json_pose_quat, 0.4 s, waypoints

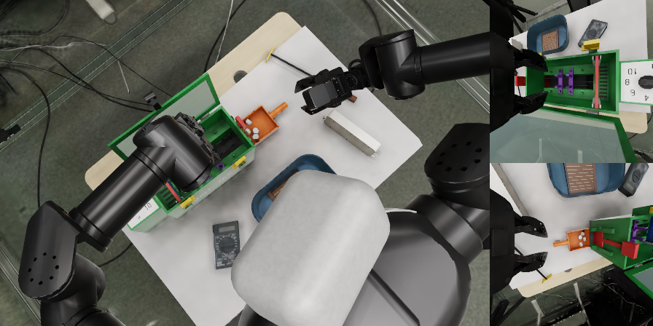R 348 -330 93, 37 29 -88, 92 -27 29, 38. L 392 -47 183, -1 -22 -97, 100 -6 0, 52. Camera 153 42 1222, 14 -12 -98, -66 -75 0
{"right": {"position": [0.348, -0.330, 0.093], "rotation": [0.002, 0.759, 0.605, 0.240], "gripper": 0.038}, "left": {"position": [0.392, -0.047, 0.183], "rotation": [0.077, 0.722, 0.683, -0.082], "gripper": 0.052}}

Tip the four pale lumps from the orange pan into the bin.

{"right": {"position": [0.366, -0.300, 0.053], "rotation": [-0.002, 0.689, 0.678, 0.255]}, "left": {"position": [0.391, -0.048, 0.183], "rotation": [0.077, 0.723, 0.682, -0.081], "gripper": 0.053}}
